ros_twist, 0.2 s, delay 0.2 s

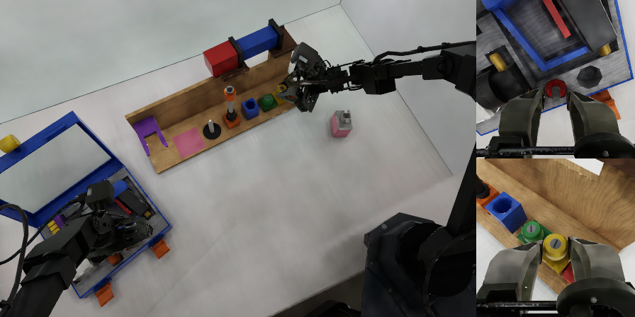R 494 -319 58, 59 46 -67, 60 -80 -2, 27. L 342 205 46, 0 0 -100, -26 -96 0, 26. Camera 153 15 763, 31 -17 -94, -51 -86 -1

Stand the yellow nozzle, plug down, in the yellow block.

right_twist: {linear: {x: 0.003, y: -0.002, z: -0.021}, angular: {x: 0.00, y: 0.00, z: 0.00}}
right_gripper: {position: 0.000}
left_twist: {linear: {x: 0.000, y: 0.000, z: 0.000}, angular: {x: 0.00, y: 0.00, z: 0.00}}
left_gripper: {position: 0.026}
